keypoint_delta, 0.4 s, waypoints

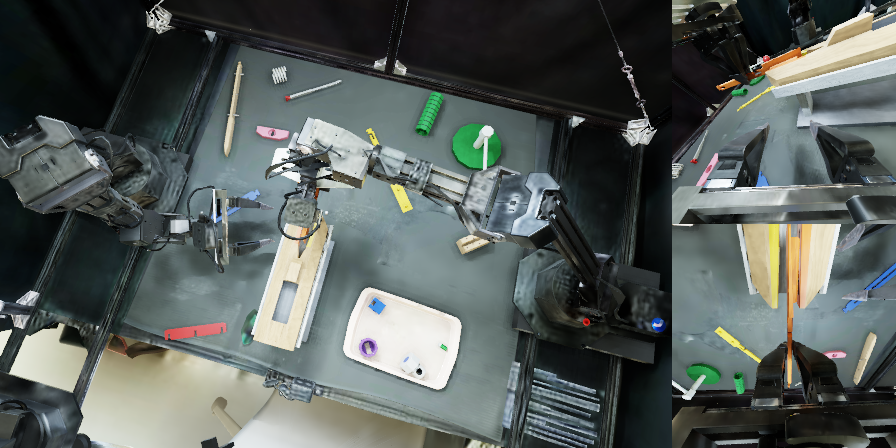R -35 808 291, 1 100 0, -97 1 25, 5. L -142 868 226, 97 23 8, -1 37 -93, 61. Camera 936, 0 97 25, 100 0 0

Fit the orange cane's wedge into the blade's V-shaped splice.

R500498496496500502505500500 L500500500500502496500498504
